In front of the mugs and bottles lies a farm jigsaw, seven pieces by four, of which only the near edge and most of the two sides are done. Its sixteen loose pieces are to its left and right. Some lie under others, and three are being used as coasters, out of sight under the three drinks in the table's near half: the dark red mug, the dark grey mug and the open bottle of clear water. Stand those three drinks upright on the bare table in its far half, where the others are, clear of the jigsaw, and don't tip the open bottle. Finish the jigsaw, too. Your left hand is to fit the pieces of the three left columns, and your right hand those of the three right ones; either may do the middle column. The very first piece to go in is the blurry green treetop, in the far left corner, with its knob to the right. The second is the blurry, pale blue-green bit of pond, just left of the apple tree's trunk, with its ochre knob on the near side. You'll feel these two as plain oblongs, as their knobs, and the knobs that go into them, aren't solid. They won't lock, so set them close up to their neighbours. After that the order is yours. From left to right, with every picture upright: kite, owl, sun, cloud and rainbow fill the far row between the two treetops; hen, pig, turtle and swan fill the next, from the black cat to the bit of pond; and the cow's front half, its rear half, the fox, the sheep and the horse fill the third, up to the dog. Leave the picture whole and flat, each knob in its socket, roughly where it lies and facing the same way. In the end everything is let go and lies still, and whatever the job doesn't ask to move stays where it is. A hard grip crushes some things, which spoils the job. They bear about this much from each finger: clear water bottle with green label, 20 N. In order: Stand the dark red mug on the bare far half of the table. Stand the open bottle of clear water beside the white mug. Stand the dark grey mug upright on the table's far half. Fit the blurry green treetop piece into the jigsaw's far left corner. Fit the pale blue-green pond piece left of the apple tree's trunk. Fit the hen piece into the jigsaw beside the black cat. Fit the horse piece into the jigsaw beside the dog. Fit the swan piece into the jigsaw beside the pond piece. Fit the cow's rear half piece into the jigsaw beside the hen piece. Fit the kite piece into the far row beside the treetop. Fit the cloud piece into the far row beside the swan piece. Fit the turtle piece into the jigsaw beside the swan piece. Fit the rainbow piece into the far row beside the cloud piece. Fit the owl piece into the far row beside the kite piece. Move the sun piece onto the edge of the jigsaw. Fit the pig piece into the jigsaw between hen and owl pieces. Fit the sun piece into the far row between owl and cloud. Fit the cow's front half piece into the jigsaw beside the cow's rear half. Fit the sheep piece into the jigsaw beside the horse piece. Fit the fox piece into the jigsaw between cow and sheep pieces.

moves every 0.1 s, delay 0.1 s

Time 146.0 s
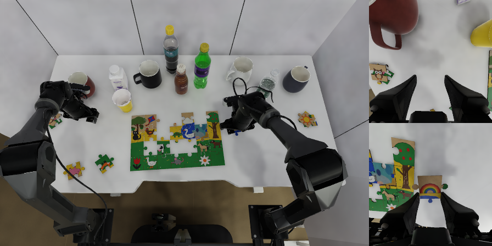C566 R546702330500600501598500522048 L402701339500600505598501482063

R464503513498505499500 L457505507500503499500
R464504513499505499500 L458505506500503499500
R465505513499505499500 L458505506500503499500
R465508513499505499500 L458505506500503499500
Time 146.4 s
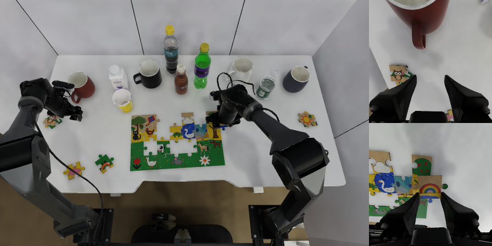C566 R533702336500600500599500517048 L386701342500600507598502478063

R467510512499504499500 L459506506500503499500
R477510508499503499500 L472507503
R481511506499503499500 L477509503500502498500
R484511506499503499500 L479510502
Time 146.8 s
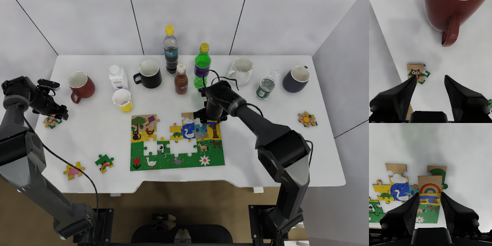C566 R524703339500600500599500514048 L375701343499600507597502476063

R484511506499503499500 L480511504500502498500
R486510504 L481511502
R491508502 L488509501
R493509501 L491509501
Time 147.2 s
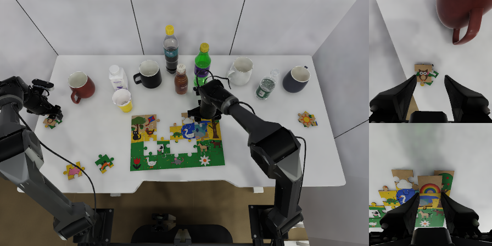C566 R519706341500600500599500511048 L368703344500600507596502473063

R493510501499502499500 L492510501
R493511501 L491510502500501498500
R493511501 L491510501
R493510502 L492510501
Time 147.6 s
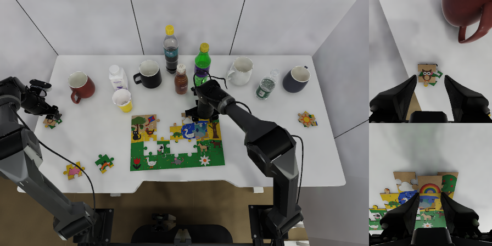C566 R517707342500600500600500510048 L366704344501600508596502472063

R492510502500502500500 L492510501
R494508501 L494509501
R496507500 L496508501
R497505501 L498507500
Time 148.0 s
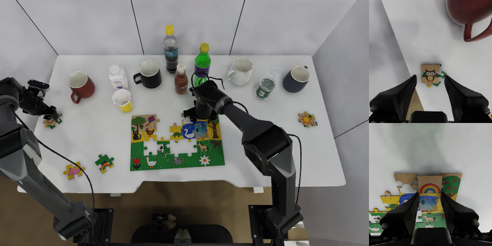C566 R516709342501600499600499508048 L364705344501600508596501471063

R497505501 L499507500
R497505500 L499507500
R498505500 L500507500
R498504500 L500505500
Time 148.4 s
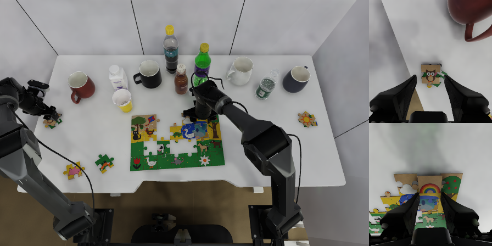C566 R516709342501600499600499508048 L364706344502600507596500472063

R499503500 L500503500
R499502501
hold
hold
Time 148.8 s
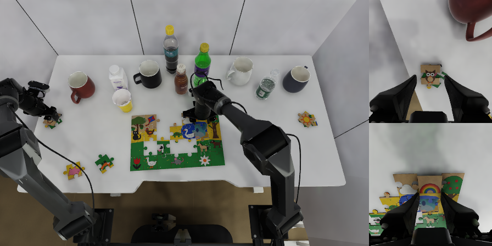C566 R516710342501600499600499508048 L364706344502600507596500472063

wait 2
R500501500 L500504500
R500502501 L499507500500501499500
R500503501 L499509500500501498500
R500503501 L499510500500501497500
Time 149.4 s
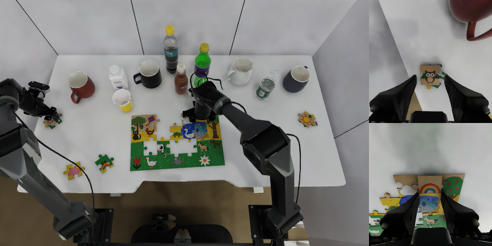C566 R516711342501600499600499508048 L364708344504600507596498471063

R500503501 L499510501
R500502501 L499507501
L499503502
L499501502
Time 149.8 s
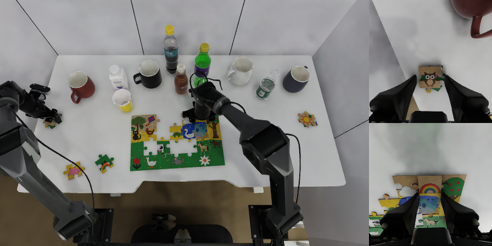C566 R515711342501600499600499508048 L364710344506600506596496471063

hold
hold
R500500501500500500514 L499500501501500500479
R500500501500500500511 L499500501500500500479
R500500501500500500506 L500500501500500500490
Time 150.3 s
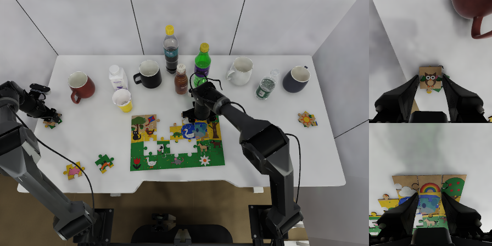C566 R515711342501600499600499508056 L363710344506600507596496471049

hold
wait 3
R500498500
R500498500
R501487499 L500488499
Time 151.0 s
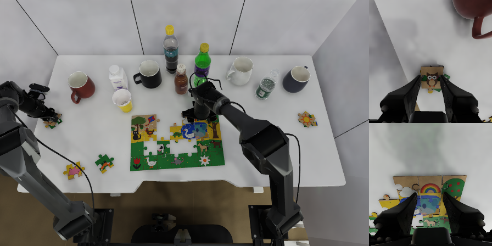C566 R515711343501600500600499508059 L363710344506600507596497471043

R501476499 L500475500
R501478498 L500477500
R502483497 L500483499
R502491497 L499488499
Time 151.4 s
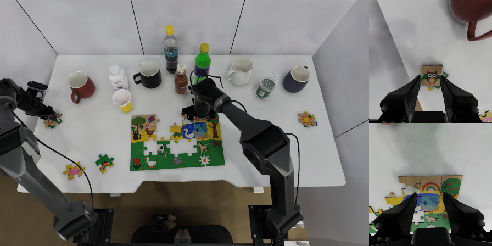C566 R515707344500600500600500508059 L363707344507600506596496471043

R501494497 L499489500
R501494497 L499489500
R501494497 L499490500
R501495498 L499491500
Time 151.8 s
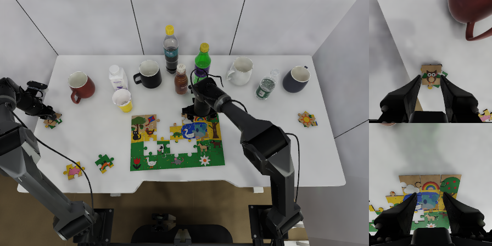C566 R515706343501600500600499508059 L363706344507600506596495471043

R500497499 L499494500
L499497500
hold
hold
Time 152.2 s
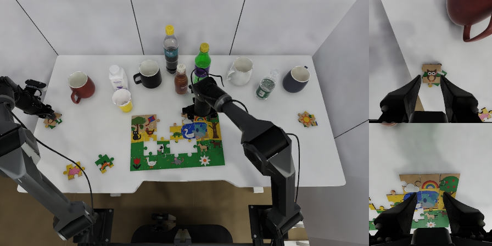C566 R515705343501600500600499508059 L363704345506600507596496471043

hold
R500503503501500500482 L499504494498500502512
R500506505501500501482 L497508489497500503511
R499506506501500501490 L497508489497501503506
R499509508501500501481 L497509489496501504513
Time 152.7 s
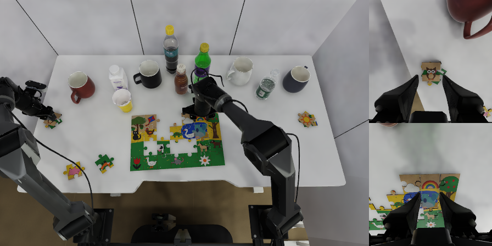C566 R515705343501600500600499508041 L363705342505600504596497471054

R499511509500500500481 L497509491496501504512
R499513509500499500491 L497508492497501504506
R500513508500499500487 L499506496498501503500
R501513508500500500487 L500504499
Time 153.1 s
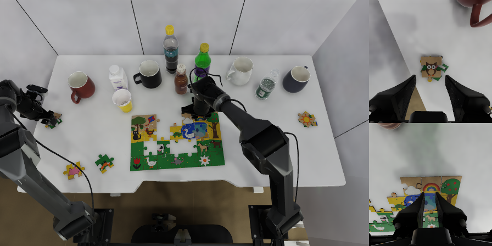C566 R514707345501600500600499508018 L362707339501600500596499471066

R501512508500500500493 L501503501
R501513507 L501503501
R501513506 L501503501
R501511505 L501503501
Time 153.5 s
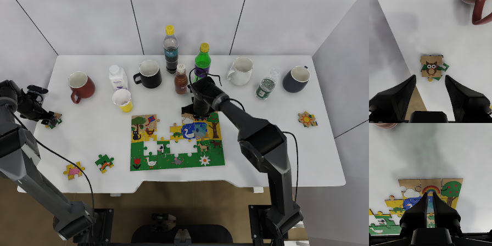C566 R515709345501600499600499508011 L362707339501600500596499470066

R500510505
R501508504
R501508504
R501508504
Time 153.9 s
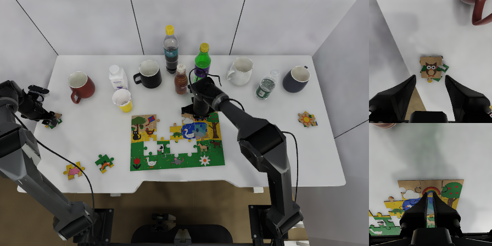C566 R514709346501600499600499508011 L362707339500600500595500470066

R501508504
R501507503
R501505501
R501503500
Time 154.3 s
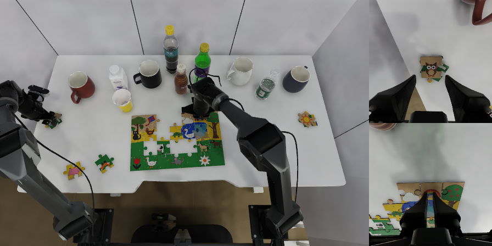C566 R515711347500600500600500508011 L362707339500600500595500470066

hold
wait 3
L500503500
L501506501501499499500
L501508501
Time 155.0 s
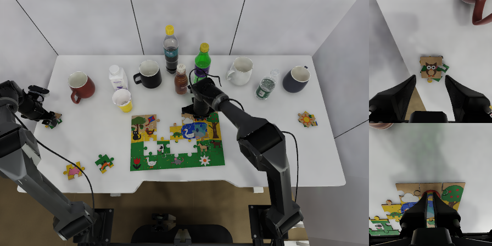C566 R515711347501600500600499508011 L362708339500600500595500470066

L501510501
L501509501
L501507501
R500500500499501500500 L501506501
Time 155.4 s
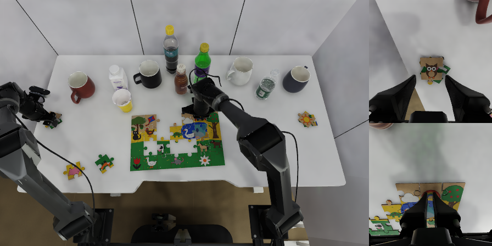C566 R515711347501600500600499508011 L362709340500600502595501470066

L501506500
L501505500
L501505500
L501504500
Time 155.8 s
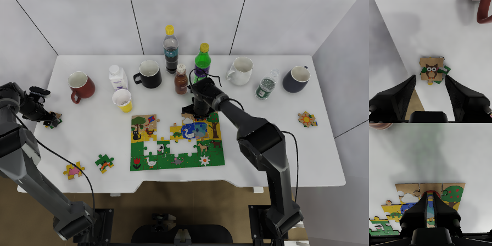C566 R515712347501600500600499508011 L362710339500600501595500470066

L501502501
hold
hold
hold
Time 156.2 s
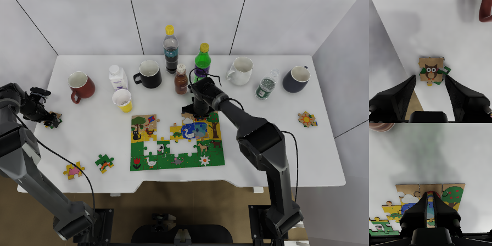C566 R515712347500600500600500508011 L362710339501600501596500470066

hold
hold
R500494499 L500500500501499500476
R500488499 L500500500501500500476
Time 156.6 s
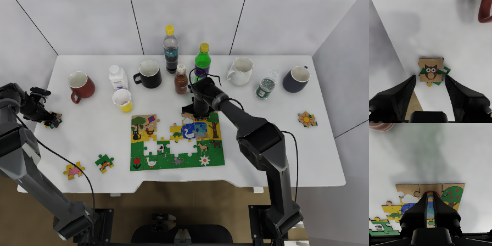C566 R515711347501600499600499508011 L362711340501600501596500471055

R500484500500500500538 L499500500501500500488
R499481500501500500538 L500500499500500500494
R499483500501500500524 L500495499500500500494
R499487500500500500505 L500491499500500500494
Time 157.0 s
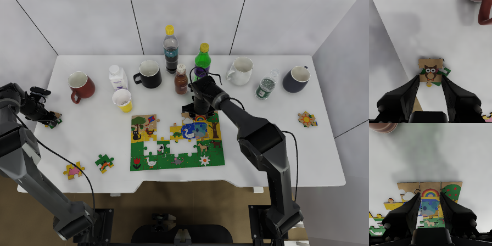C566 R515708347500600500600500508048 L362711340501600502596500471049

R499491500 L500488499500500500504
R500493499 L500486500
R500494499 L500483500
R501496499 L500482500
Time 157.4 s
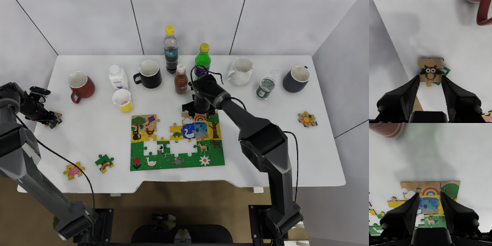C566 R515707347500600501600500507048 L362710340501600501596500471049

R501498499 L499482500
L499485500
L500488500
L500490500
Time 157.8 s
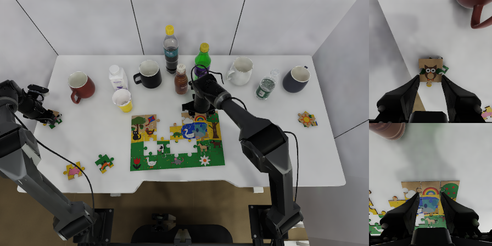C566 R515706348499600502600500507048 L362707340501600502596500471049

L500491500
L499491500
L499491500
L499493500
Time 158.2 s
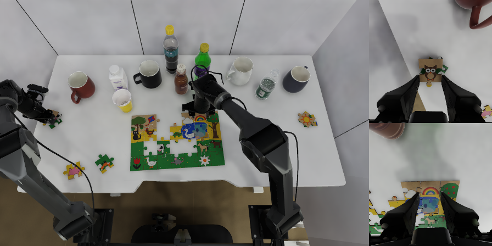C566 R515706347500600501600500507048 L362706340501600502596500471049

L500496500
hold
hold
hold
